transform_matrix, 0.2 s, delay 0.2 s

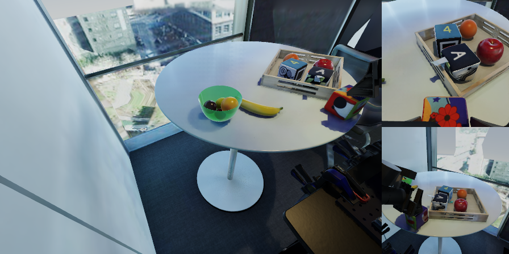R 348 -114 96, 85 1 -53, 1 -100 -1, 74. Camera 143 546 447, 66 -24 -71, -42 -90 -8
matrix: 0.532 0.012 0.847 0.348 0.002 -1.000 0.013 -0.114 0.847 -0.006 -0.532 0.096; gripper: 0.074

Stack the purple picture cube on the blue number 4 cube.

matrix: 0.524 -0.003 0.852 0.353 -0.001 -1.000 -0.003 -0.115 0.852 0.001 -0.524 0.088
